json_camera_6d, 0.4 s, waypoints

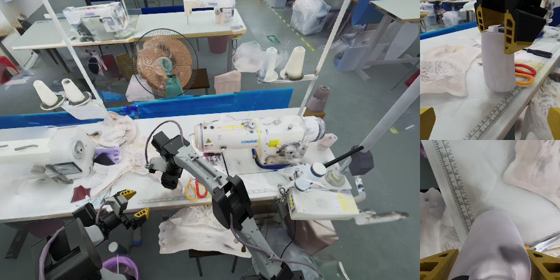R -155 157 855, -21 57 79, 19 -77 61, 50. L -271 236 805, 72 -46 53, 70 53 -48, 90. Camera 871, -2 -64 -77
{"right": {"position": [-0.155, 0.157, 0.855], "rotation": [-0.960, -0.274, -0.056, 0.186, -0.773, 0.607], "gripper": 0.050}, "left": {"position": [-0.271, 0.236, 0.805], "rotation": [0.055, -0.712, -0.700, 0.697, 0.529, -0.484], "gripper": 0.090}}

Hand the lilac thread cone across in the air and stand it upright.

{"right": {"position": [-0.148, 0.146, 0.839], "rotation": [-0.957, -0.278, -0.082, 0.175, -0.779, 0.602], "gripper": 0.035}, "left": {"position": [-0.271, 0.236, 0.805], "rotation": [0.055, -0.711, -0.701, 0.696, 0.531, -0.483], "gripper": 0.090}}
